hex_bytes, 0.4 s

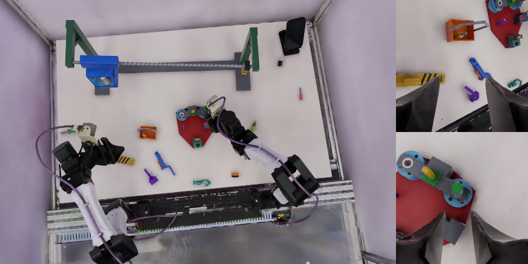R 60 1317 318, -54 55 64, 77 2 64, 34. L -290 1206 173, 43 61 67, 86 -49 -11, 57. Camera 1391, 1 98 19, 100 -1 0

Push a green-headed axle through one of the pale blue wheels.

7E88168C77EB812819991800800800800800800570
